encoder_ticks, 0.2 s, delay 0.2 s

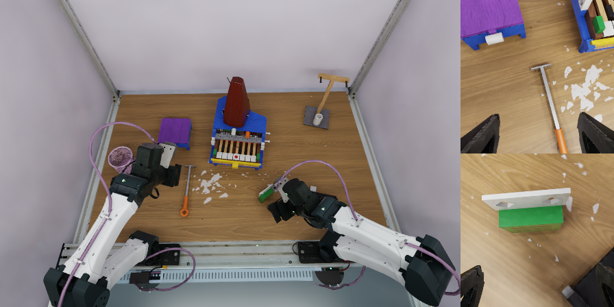R joints 46 50 21 -27 3 12, 168 -148 65, 44 36 -83, 56 -83 -6, 86. L joints -18 53 47 -46 -1 -1, 251 226 182, 61 -18 -77, -28 -96 0, 60. Camera -146 26 968, 50 0 -87, -1 -100 -1
2568,2613,2291,1737,2087,2182,86,1842,2647,2588,1530,2035,2034,60

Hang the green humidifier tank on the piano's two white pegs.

2610,2640,2226,1902,2137,2155,86,1842,2647,2588,1530,2035,2034,60
